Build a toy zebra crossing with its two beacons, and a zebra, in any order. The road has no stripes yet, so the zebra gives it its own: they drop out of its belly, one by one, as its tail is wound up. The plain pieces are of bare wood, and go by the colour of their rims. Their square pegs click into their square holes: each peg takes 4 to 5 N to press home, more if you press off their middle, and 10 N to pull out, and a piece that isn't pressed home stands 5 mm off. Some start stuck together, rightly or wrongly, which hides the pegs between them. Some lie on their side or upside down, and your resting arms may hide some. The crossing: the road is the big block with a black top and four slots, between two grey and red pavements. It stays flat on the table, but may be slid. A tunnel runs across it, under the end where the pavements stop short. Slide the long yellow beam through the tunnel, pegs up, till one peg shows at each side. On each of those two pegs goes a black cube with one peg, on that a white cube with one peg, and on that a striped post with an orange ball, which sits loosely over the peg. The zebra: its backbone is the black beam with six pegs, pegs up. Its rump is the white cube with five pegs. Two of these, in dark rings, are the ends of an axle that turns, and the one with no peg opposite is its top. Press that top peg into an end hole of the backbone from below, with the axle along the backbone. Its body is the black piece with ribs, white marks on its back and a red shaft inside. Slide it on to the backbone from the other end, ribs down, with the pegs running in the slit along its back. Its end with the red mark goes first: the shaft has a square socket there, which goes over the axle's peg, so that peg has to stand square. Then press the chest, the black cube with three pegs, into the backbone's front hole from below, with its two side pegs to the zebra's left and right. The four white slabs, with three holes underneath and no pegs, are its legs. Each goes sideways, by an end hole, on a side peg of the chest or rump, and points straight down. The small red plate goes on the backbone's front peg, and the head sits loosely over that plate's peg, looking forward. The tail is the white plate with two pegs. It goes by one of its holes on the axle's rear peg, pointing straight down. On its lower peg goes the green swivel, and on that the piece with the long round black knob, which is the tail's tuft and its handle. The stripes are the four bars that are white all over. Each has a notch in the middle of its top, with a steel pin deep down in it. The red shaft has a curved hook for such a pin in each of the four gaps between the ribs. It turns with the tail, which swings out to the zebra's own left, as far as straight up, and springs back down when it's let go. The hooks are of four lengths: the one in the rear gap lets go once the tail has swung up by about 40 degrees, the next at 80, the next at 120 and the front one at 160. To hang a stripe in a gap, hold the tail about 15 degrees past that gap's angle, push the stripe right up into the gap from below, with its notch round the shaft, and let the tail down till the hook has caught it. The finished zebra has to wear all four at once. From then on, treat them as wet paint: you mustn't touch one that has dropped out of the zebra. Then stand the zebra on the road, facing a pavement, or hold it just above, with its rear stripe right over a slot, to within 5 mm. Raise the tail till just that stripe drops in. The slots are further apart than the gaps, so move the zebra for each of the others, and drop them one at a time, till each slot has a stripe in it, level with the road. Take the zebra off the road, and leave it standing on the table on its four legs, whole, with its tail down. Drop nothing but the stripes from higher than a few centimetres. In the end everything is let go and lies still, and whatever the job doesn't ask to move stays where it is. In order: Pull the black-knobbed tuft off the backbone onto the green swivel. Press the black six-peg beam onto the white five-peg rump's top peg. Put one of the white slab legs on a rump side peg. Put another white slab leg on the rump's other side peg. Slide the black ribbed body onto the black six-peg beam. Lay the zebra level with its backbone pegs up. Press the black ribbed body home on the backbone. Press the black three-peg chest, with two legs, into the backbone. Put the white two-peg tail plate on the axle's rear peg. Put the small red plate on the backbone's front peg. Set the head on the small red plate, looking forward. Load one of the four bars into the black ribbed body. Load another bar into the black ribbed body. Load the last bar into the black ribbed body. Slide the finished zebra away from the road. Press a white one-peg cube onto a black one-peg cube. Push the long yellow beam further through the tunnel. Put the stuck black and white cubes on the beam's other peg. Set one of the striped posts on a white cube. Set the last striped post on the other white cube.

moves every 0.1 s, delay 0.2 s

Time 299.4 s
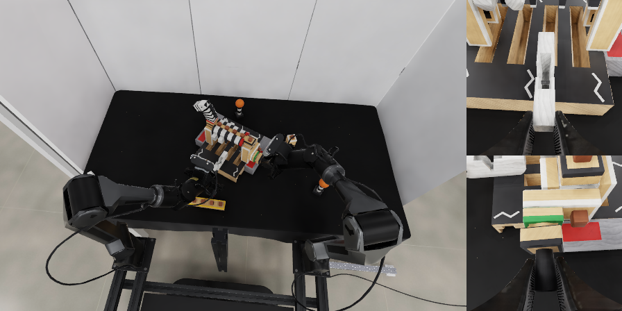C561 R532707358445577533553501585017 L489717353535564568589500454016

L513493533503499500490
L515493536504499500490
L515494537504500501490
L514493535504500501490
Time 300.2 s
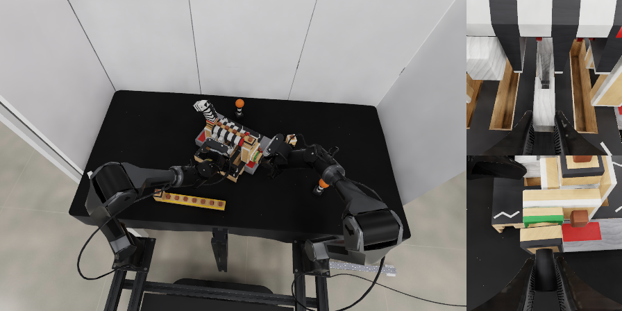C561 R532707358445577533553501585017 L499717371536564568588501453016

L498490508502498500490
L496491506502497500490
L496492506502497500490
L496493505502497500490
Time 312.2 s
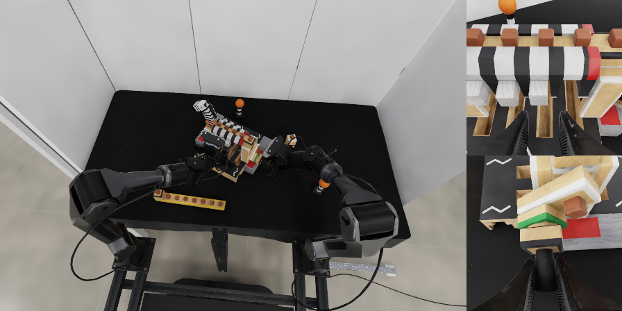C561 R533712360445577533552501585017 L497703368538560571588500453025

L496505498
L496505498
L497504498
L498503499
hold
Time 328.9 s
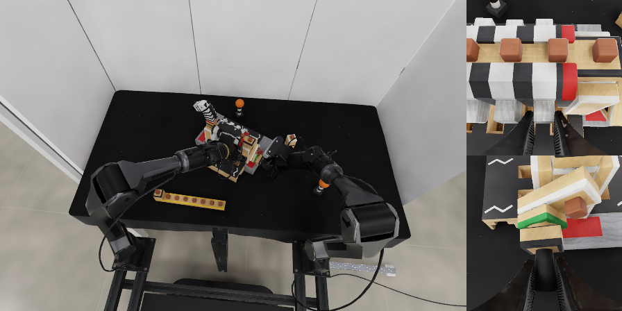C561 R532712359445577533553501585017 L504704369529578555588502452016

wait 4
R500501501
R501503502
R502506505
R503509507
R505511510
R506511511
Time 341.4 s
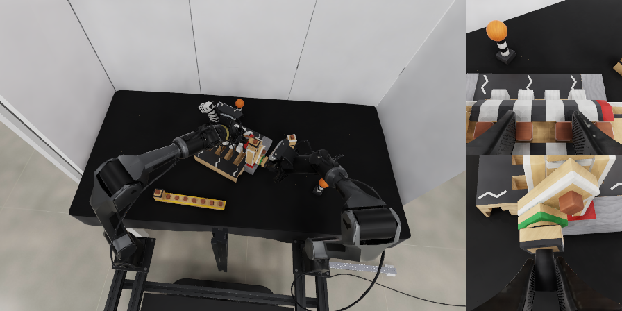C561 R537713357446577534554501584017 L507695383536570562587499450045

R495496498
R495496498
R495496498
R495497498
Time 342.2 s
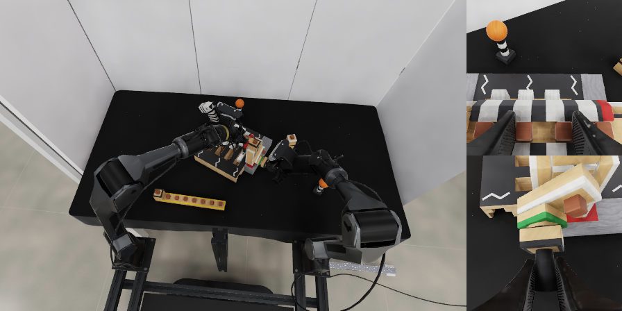C561 R537712357446577534554501584017 L507695383536570562587499450045

R499498500
hold
hold
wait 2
L499499500
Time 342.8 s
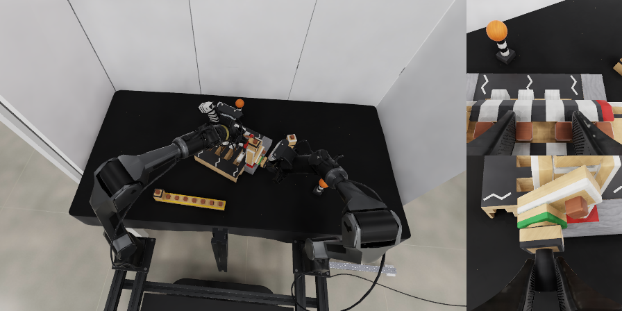C561 R537712357445577534553501585017 L507695383536570562587499450045

hold
L500497500
R499499500 L500495500
R498498501 L499494500
R498498501 L498492501
R497499502 L497492502
R495499503 L496492503
R494499504 L494492504
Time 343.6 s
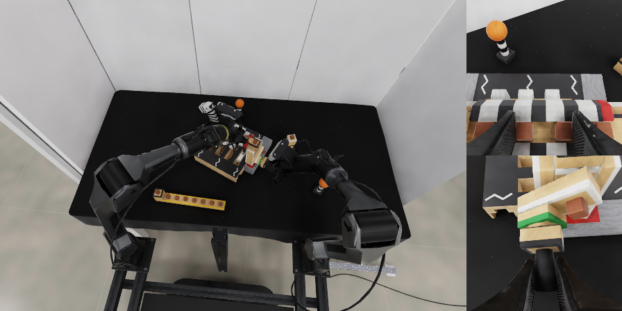C561 R536711357445577533553501585017 L507695383536570561587499450045

R493499506 L493492504
R493500506 L493493505
R493500507 L492494505
R494501506 L494496504
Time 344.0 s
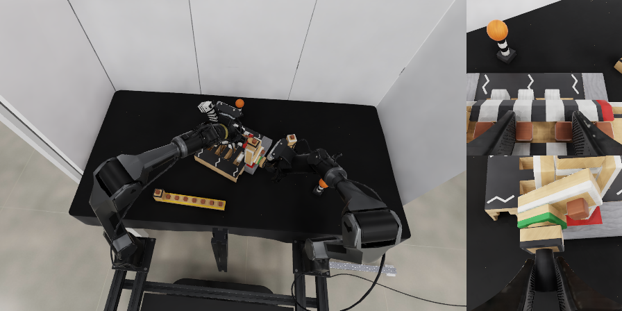C561 R535711357445577533553502585017 L506694384537571561586499450045

R495501506 L494498504
R496501506 L495499503
R496501506 L495500503
R497501506 L495500503
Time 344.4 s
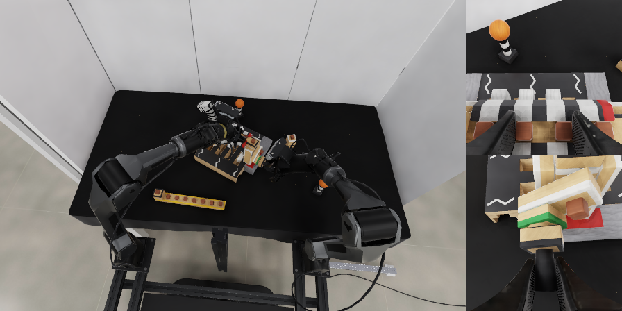C561 R534712357445577532553502585017 L505694384537570561586499449045

R497500506 L495500503
R497499505 L496500504
R497498504 L496500503
R498499502 L498500502
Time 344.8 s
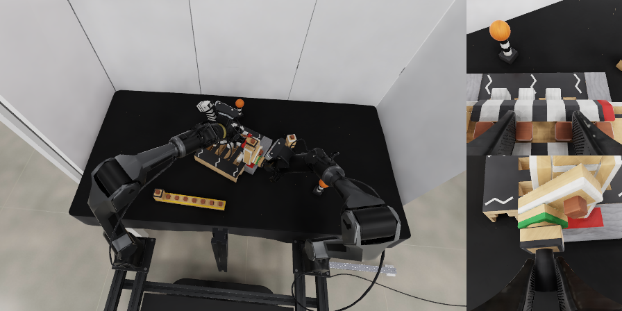C561 R534712358446577533553501585017 L504695384537570561586499450045

hold
hold
hold
hold
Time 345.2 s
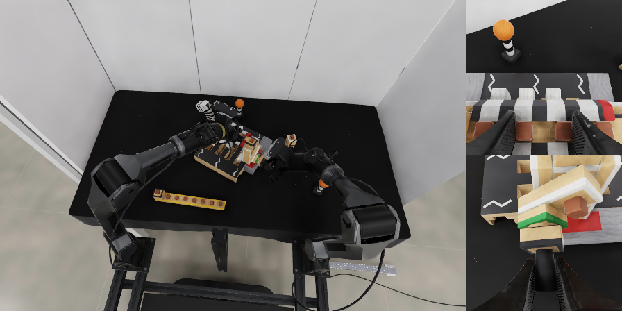C561 R534712358446577533553501585017 L504695384536570561587499450045

hold
R500497499
R500495498
R499490497
R498484496
R499483496
R500484497
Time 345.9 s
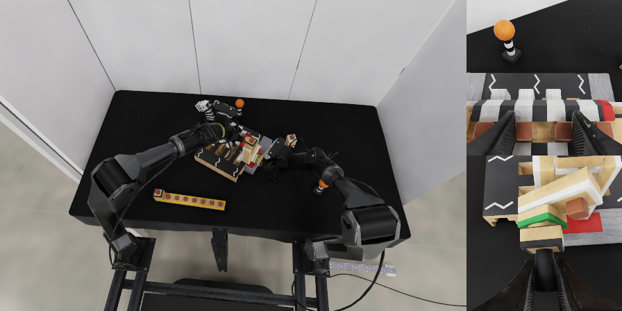C561 R533711358445577533553501585017 L504695385536570561587499450045

R501489499
R501492500
R501495500
R501496500
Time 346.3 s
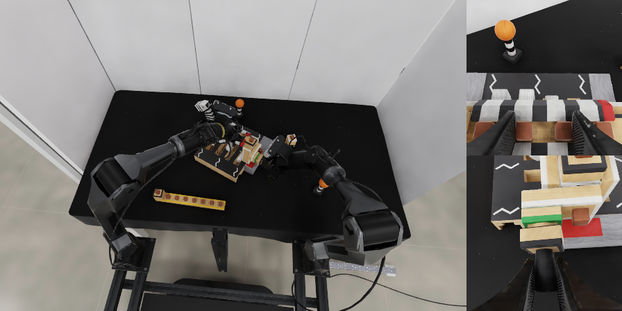C561 R533707357445577533553502585017 L504695385536570562587499450045

R501496500
R502496500
R501497500
R501498500
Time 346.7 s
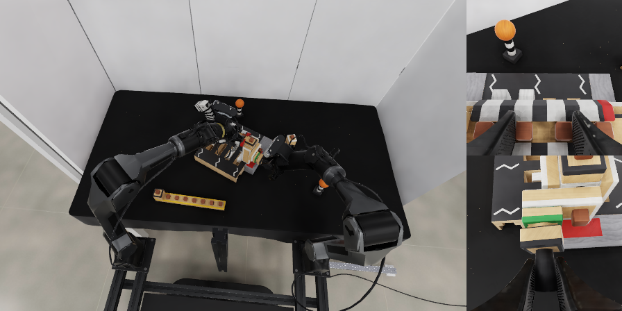C561 R533707357445577533553501585017 L504695385536570562587499450045

hold
hold
hold
hold
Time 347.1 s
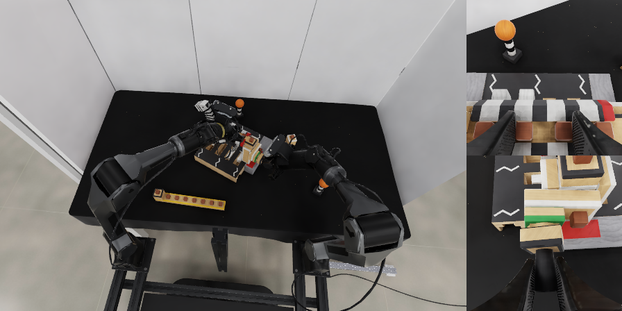C561 R533706357445577533553501585017 L504695385536570562587499450045

L500499500
hold
R501500500 L500497500
R501499500501500499490 L500495500
R500499500 L499494501
R499499501 L498492502
R497500501 L497492502
R496501502 L496492503
R495501503 L495492504
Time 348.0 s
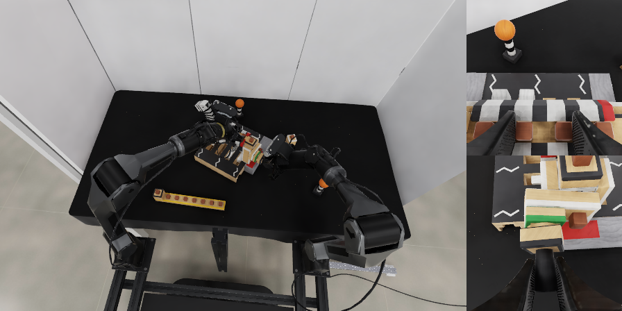C561 R532706357446577534553500585017 L503695385536570561587499450045

R494501503 L494492504
R493501504 L493493504
R493502504 L493494505
R494503503 L494496504
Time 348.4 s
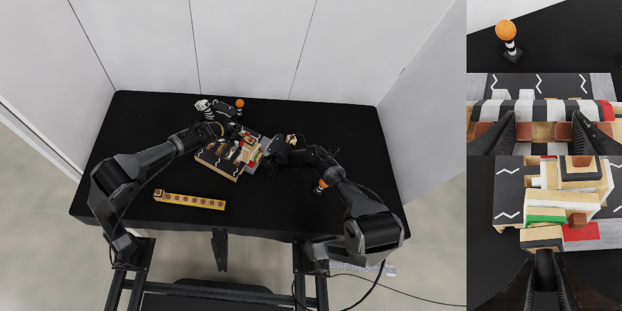C561 R531705358446577534553500585017 L503694385536571561586499450045

R495503502 L495498503
R496504501 L496499502
R497504501 L496500502
R497504501 L497500502
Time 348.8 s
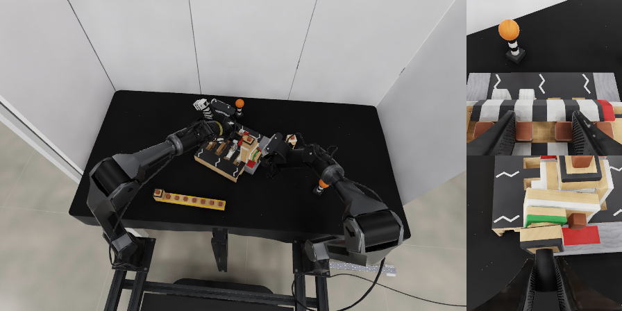C561 R531705358446577534553500585017 L502695386536571561586499450045

R498504501 L497500502
R498504501 L497500502
R498503501 L497500502
R498502501 L497500501
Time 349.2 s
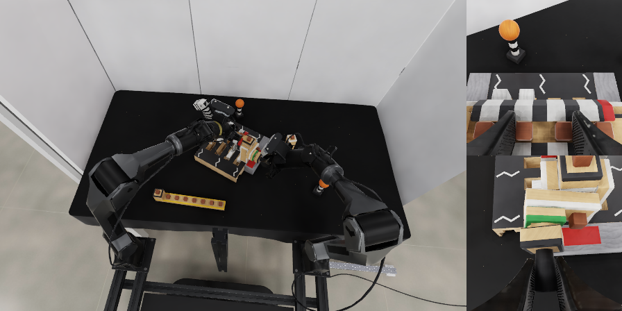C561 R530706358446577534553500585017 L502695386536570561586499450045

L498500501
hold
hold
hold
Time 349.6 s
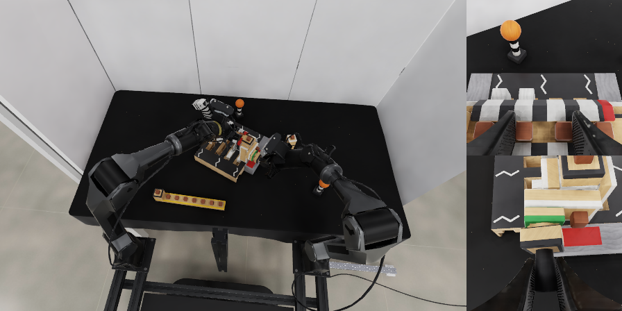C561 R530706359446577534553500585017 L501695386536570561586499450045

R501497500
R501495501
R502490503
R503486505
R505486505
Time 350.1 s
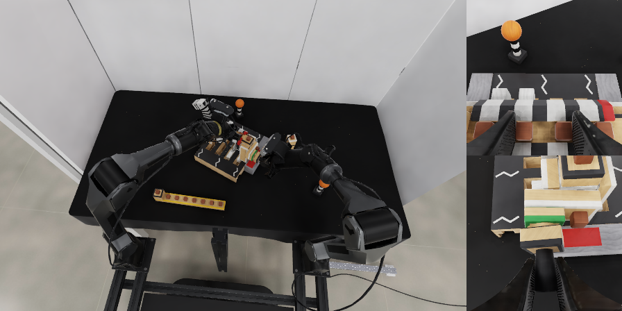C561 R530706359446577534553499585017 L501695387536570562587499450045

R505488505
R505491504
R504494502
R503496502
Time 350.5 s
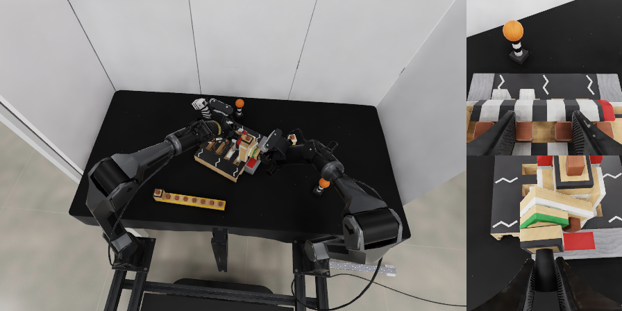C561 R530703360446577534552500585017 L501695387536570562587499450045

R503497501
R503497501
R503497501
R503497501
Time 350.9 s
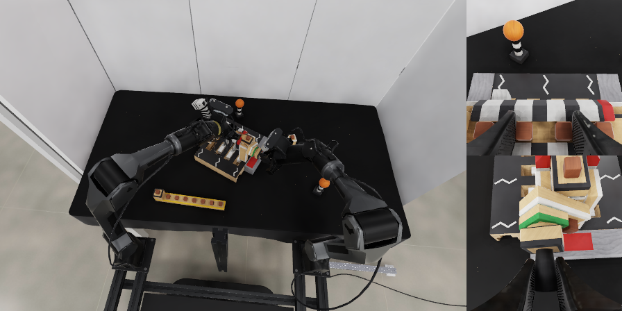C561 R530702361446577534552500585017 L500695387536570562587499450045

R502498500
hold
hold
hold
